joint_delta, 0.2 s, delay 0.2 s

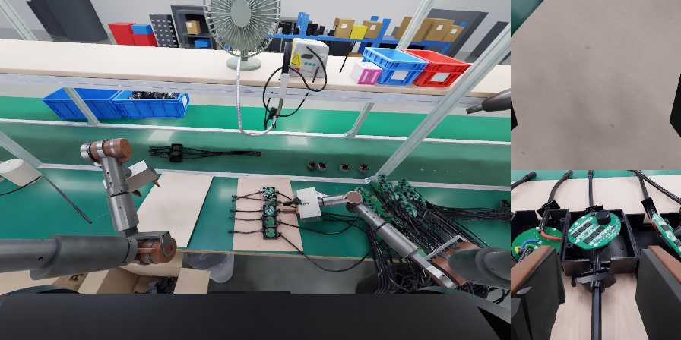R joints -84 59 73 -84 101 62 -86, 531 -166 50, 5 91 -40, 100 -6 -1, 33. L joints -113 -107 75 -120 23 121 -24, 571 447 125, 26 0 -97, 59 -79 16, 72. Torso joints 547. Base. Head 0 49. Camera 150 0 720, 67 -3 -74, 0 -100 4

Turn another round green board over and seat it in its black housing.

R503508497512497500492499
